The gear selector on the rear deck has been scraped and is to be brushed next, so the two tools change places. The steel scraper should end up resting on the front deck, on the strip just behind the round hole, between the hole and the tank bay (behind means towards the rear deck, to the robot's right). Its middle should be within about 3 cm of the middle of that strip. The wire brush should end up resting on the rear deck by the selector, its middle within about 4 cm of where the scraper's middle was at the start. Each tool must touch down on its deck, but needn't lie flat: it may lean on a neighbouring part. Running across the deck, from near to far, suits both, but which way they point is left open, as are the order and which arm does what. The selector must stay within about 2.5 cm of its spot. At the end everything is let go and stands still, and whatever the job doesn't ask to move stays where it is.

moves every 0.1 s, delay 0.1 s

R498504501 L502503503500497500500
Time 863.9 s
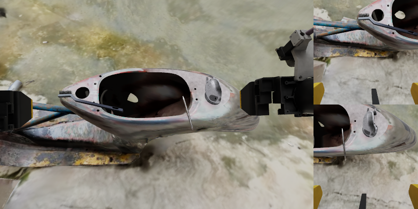C561 R561577304495588548600501508094 L426576294496588548600502506094

R496508502501500500500 L503507505501495500500
R491519505503499500491 L508516513502487500492
R485525506505499500491 L512521518503481500492
R481528503506498500488 L514524519503474500490
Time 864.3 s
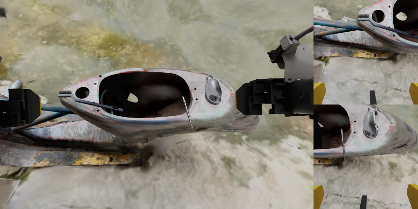C561 R560582307495587549600501509088 L429581298494588547599502510089

R481528503506499501492 L511524518504470501493
R482528503505500501489 L508525520505467501490
R482529504505500501492 L506527521504466502493
R483529504505500500489 L506529522504466502491
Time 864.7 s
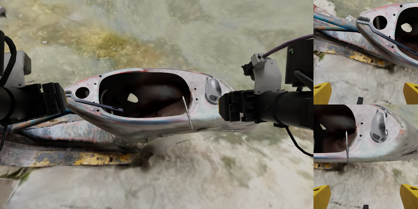C561 R553594310493584554599501512073 L436590305482587547594502533077

R483528504506500500493 L506528523504467502494
R484526504506500500490 L506526522505468503491
R485526504505500501493 L506524523506469503493
R486524504505500501491 L506522522507470503492
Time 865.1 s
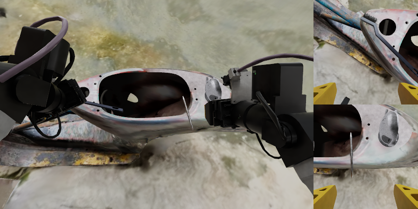C561 R547606313491581558599501514060 L440602312468586539581504558065

R486523504505500501494 L507518523508471504495
R486522503505500500492 L508512525509473504492
R487521503504500500494 L509507526510475504494
R488520503503500500493 L508506525510477503493
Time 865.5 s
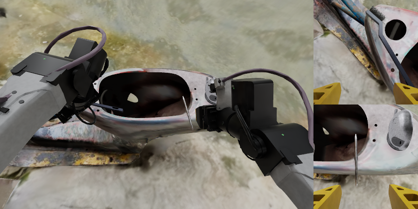C561 R543614315490578562599501516049 L444613317455585528563508577055

R489521504503500500495 L508506524510478503500
R490522504502500500494 L508506522509480503494
R491521503 L508506521509481503500
R492519503501500500495 L508505520509483503495
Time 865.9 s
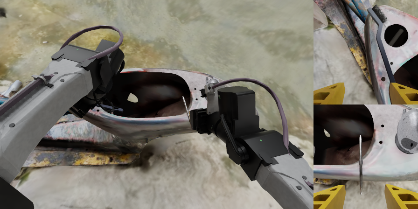C561 R539621317489575565599501517041 L447619322448583520546507588047

R492516503 L508504519508485503500
R494511501 L506500516507489503500
R495509501501500499500 L506499515507491503500
R495507502 L505498514506492503500
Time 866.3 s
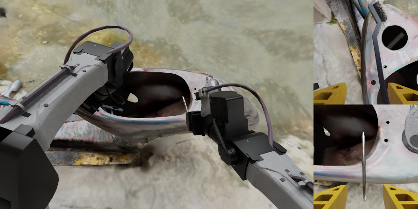C561 R537626318488574566599501517037 L449623326444581515533506594044

R495508501 L505499513506493502500
R496508500501500500495 L505500512505494502500
R496507501501500500495 L505500511504495502500
R497506500 L506499511504496502500
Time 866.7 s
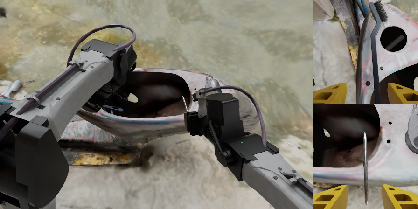C561 R536628318488573567599500517033 L450624328442581511525505597044

R497505500 L505499511504496503495
R497503500 L505499511504496503495
R497501500 L504498510504497502500
R498501500 L503496508504498502500
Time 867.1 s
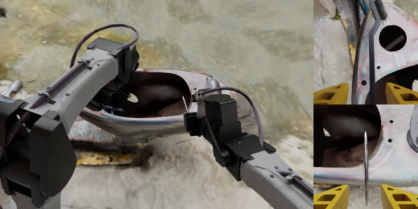C561 R535629319488573567599500517033 L450626329441580509521504598040

R498501500 L503494507504500502500
R498501500 L503494507503500502500
L502495506503501502500
L502495507503501502500
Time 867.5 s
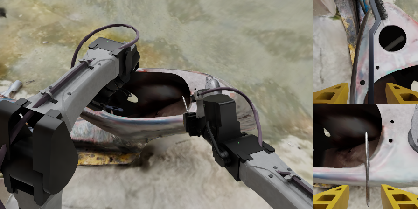C561 R535630318488573567599500517033 L451626330440580509520504598040

L502496505502501502500
L501497504
L500499502
hold
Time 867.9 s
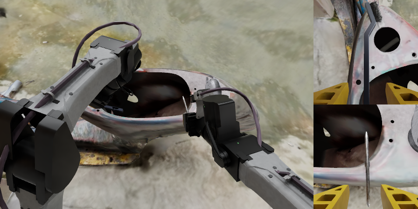C561 R535630319489573567599500517033 L451625331439579511521502598040

hold
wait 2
R500500503 L498501500
R500501507 L495501501
R499508516501499500500 L487508502
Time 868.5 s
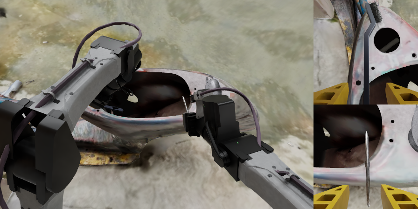C561 R535630319489573567599500517033 L451625331439578511521502598040

R498513526 L479514502
R499518527501498500494 L475520498
R500516525500497500494 L475519494496501501500
R500508523502497501500 L480514494497502501500
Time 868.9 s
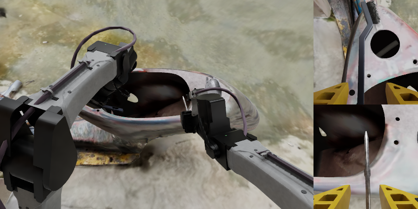C561 R534638324489574566599499517029 L447630334440579513520499598040

R498503519503497501500 L487510494497502501495
R497500516504497501500 L490506494498502500495
R498500513503498501500 L492504495
R499501510502498501500 L492504493
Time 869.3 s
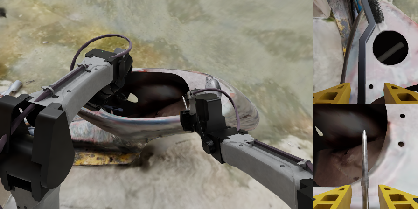C561 R534643328489574567598499518028 L445636334439579512521501598035

R500501508 L493502494
R500501507 L493503494
R501503505 L494504494
R501504504 L494504493
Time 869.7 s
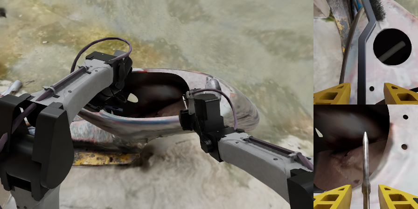C561 R533645329488573567598499518028 L445637334439579513521500598035

R502504502 L493503493
R502505501 L494503494
R503504500 L494502494
R503504499 L494501494
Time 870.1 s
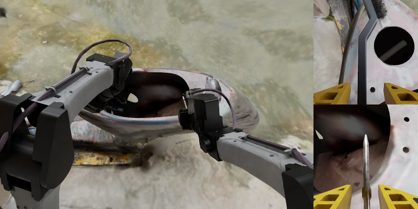C561 R533645330488572568598500518028 L445638334440579513521500598035

R503504499 L494501493
R503504499 L494501494
R503504499 L494501494
R503504499 L495498496
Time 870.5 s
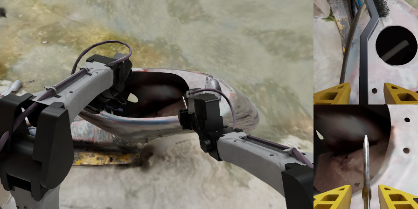C561 R533645330487572568598500519028 L444639333439578512521501598035

R502503499 L496497497
R502503499 L497497497
R502503498 L499497498
R502503499 L501498500
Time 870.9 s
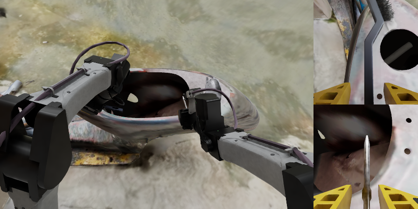C561 R533645330485572568598501520028 L443639332439578511521503598035

R502503499 L502498500
R502503499 L502498501
R502503499 L502498501
R502503499 L502498501
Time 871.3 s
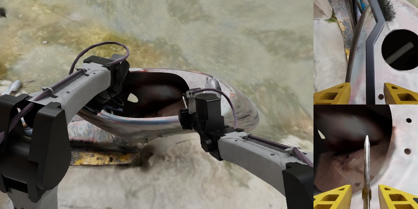C561 R533645330485572568598501520028 L442639332439578511521503598035

R501503499 L502498501
R501503499 L501498501
R501502499 L501498501
R501503499
R501502499
R501503499
R501502499
R501503499
R502503499
R502502499499501499473 L500499501500500500466
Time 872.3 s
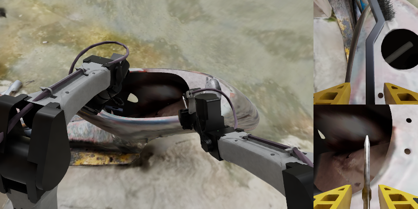C561 R533645330485572568598501520028 L443639332440579511521503598035

R501503499499501499473 L500499501500500500466
R502502499499501499492 L500499501500500500489
R502501499499501499495 L500499501500500500492
R502501499499501499495 L500499501501500500492
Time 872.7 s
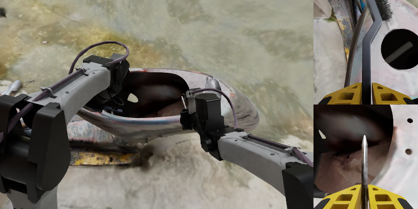C561 R533645330485572568598501521006 L443639332440579511521502598009

R502501499499501499495 L500499502501500500492
R502499499 L500497501
R502497499 L500494501
R502487500 L501482501
R502477500 L501471502
R500465501 L501461504
R496453505505501501495 L500456505503500500492
R481447512508500502495 L500462504
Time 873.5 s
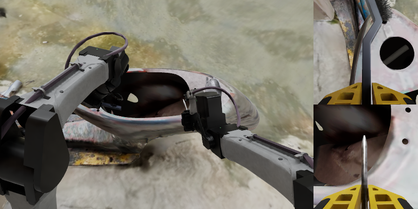C561 R534645326488578561598500520006 L443630332439579510521504598009

R467441520512499504495 L500471503
R463441524514499505495 L500482501
R458446523514499506495 L499490499501502500492
R455452520512500507495 L498494497501503500492
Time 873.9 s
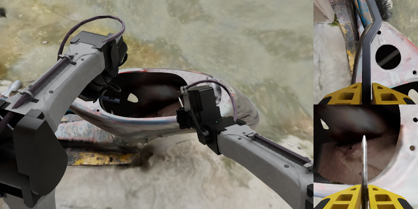C561 R529639327488579560597497523006 L443622332440579512521502598009

R454456519511500507495 L497495494500504501492
R452462519510500507495 L495499489498506501492
R451466517508501506495 L494504486496508502492
R455467516508501507495 L494506486495508502492
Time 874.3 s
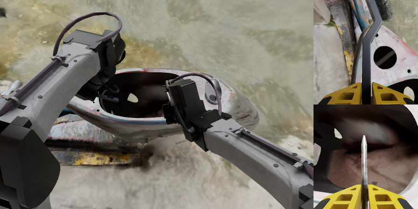C561 R516634329486577562597497526006 L443618331441579517525498597009

R454465517509501508495 L493505482495511502492
R452465517509501508495 L491505479496513502492
R457467515508501507495 L491504480495512502492
R455467513508500507495 L490504478495513502492
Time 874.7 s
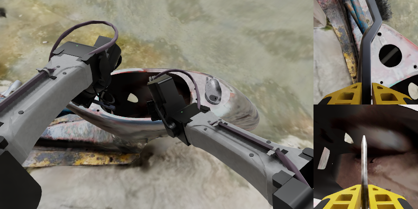C561 R503633332484576563596497528006 L441617326443579524536497593009

R452466514508500508495 L490506477495515502492
R458467513508500508495 L492509478493513502492
R456467512508500508495 L491507477493515502492
R454467512507501508495 L491509476494517502492
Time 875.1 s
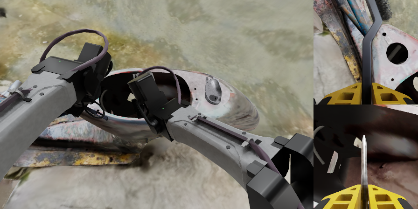C561 R494632333482575563595497530006 L439616321446578531545496589009

R447467513508500508495 L489509470493519503492
R445467512508499509495 L489507469493520503492
R448467511507500509495 L490508470493521503492
R450468511507500509495 L490511470493522502492
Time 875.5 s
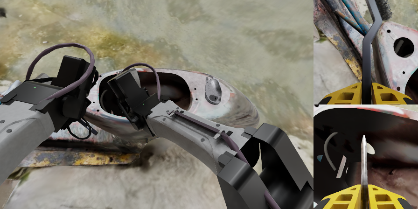C561 R481631336480574564595497532006 L435615313451578540559496580009

R452467511507500509495 L491512470493522502492
R453468509507500509495 L492512471492523502492
R455468508506500509495 L494513473492523502492
R456468508506500509495 L495513475493522502492
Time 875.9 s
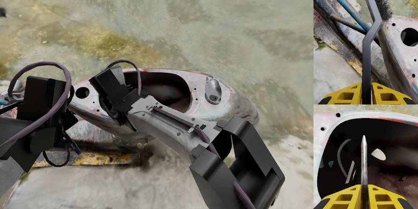C561 R469631338478574564594498534006 L430613303460577549575497566009

R458468507506500509495 L498514478493521502492
R459468506506500509495 L499514481493519501492
R461469505506500509495 L501515486494516501492
R463469505506500509495 L502516489494513500492
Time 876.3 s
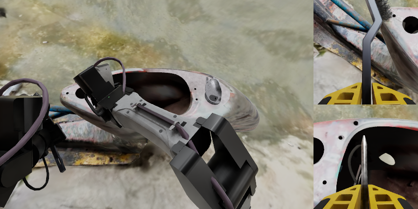C561 R461631339477573564594498535006 L428612297466577554583498555009

R471469504506500508495 L503516493494510500492
R473469503506501508495 L503515496495507500492
R474469503506501508495 L503515497495505500492
R474469503506500509495 L502515497495503499492
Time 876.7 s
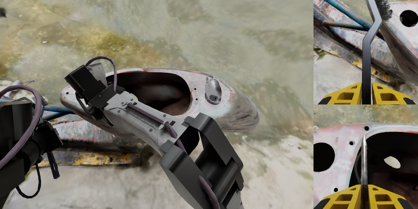C561 R456631340477573565593498536006 L428612295469577556587500549009

R475470502505500509495 L502515497496503499492
R475469502505500508495 L502515497496502499492
R475469502505500508495 L502512498496502499492
R475469501505500509495 L501507500
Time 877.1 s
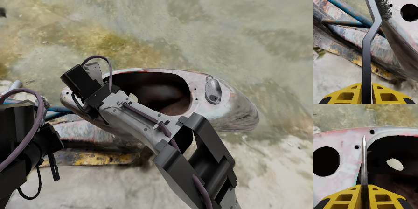C561 R453631341476572565593498536006 L429615294471579554588500547009

R475469500505500509495 L500505501
R478469500505500508495 L500504500
R481469500505500508495 L500502500
R483469500505501508495
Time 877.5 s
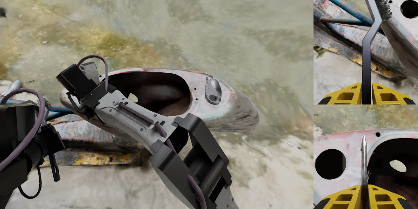C561 R451631341476572565593498537006 L429616294472580553589501546009

R484469501505501508495
R483469501505501508495
R483469500505501509495
R486474499504500507495
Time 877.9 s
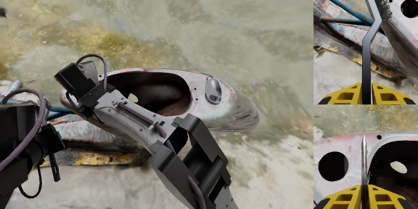C561 R449629342475571566593499537006 L429616294472580553589501546009

R492482499503500505495
R496484502502501504495
R499486502502501503495
R500489502
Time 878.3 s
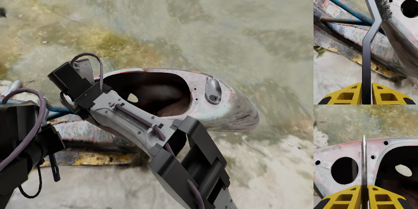C561 R446626341472569567593502536006 L429616294472580553589501546009

R501493500
R501492500
R501493500
R501493500
R501494500
R501494500
R501497500
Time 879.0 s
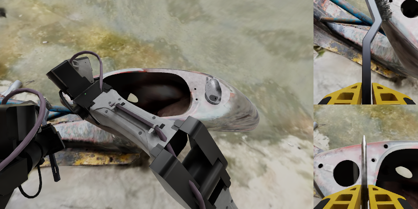C561 R446624341471568568593503536006 L429616294472580553589501546009

hold
R501503500
R501503500
R501503500
R501503500
R501503500
R501503500
R501503500
R501503500
R499506501
R498508503
R495516509498500498495
R491524514497500497495
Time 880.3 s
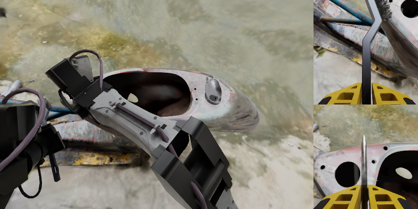C561 R446623342471567568593504536006 L429616294472580553589501546009

R490525513497499497495
R494537511496499495495
R496541510495499494495
R496536509496499495495
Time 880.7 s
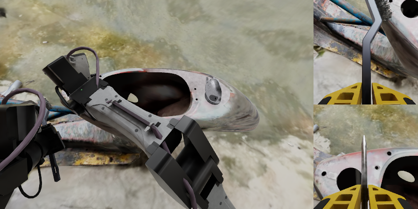C561 R444624344472567568593503536006 L429616294472580553589501546009

R497535506496499496495
R499533503496499496495
R499531503496499496495
R499531503496499496495
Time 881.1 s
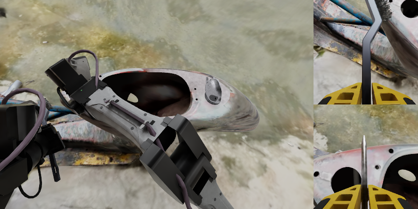C561 R443629345473569567593502535006 L429616294472580553589501546009

R499531503496499496495
R500531502496499496495
R500531502496499496495
R500531502496499496495
